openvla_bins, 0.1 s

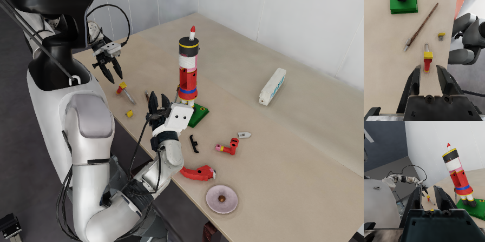R -58 -60 674, -21 -85 48, 84 9 53, 25. L -229 -150 958, 43 85 29, -66 52 -55, 31. Camera 624, 0 -73 -69

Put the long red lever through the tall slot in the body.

128 128 128 128 128 128 79 128 128 128 128 128 128 103
